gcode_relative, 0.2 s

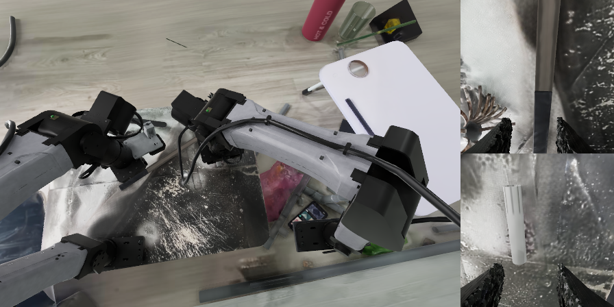R 238 -11 62, 3 -1 -100, 19 -98 2, 41. L 221 217 64, 3 -2 -100, -83 -55 -1, 34. Camera 85 -6 609, 27 -5 -96, -7 -100 4

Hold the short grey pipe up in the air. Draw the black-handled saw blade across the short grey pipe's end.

T1 G91 G1 X-1.1 Y5.5 Z-4.1 A-0.2 B0.4 C-0.1 S39.7
T2 G91 G1 X0.2 Y-0.3 Z0.0 A0.0 B0.3 C-0.1 S33.0
